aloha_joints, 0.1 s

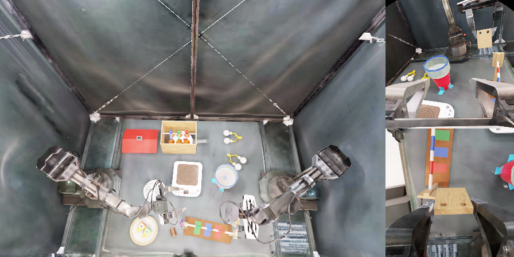R joints 36 -20 19 -9 74 40, -158 -194 253, -4 31 -95, 100 -6 -6, 44. L joints -30 -9 33 88 43 -93, -85 31 262, 25 -92 -31, -96 -19 -21, 68. Camera -226 7 1233, 43 -1 -90, 2 -100 2
[-0.523, -0.163, 0.584, 1.543, 0.752, -1.626, 0.99, 0.628, -0.345, 0.329, -0.159, 1.285, 0.706, 0.64]

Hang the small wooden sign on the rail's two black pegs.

[-0.548, -0.181, 0.618, 1.587, 0.800, -1.587, 1.00, 0.721, -0.343, 0.330, -0.190, 1.360, 0.835, 0.44]
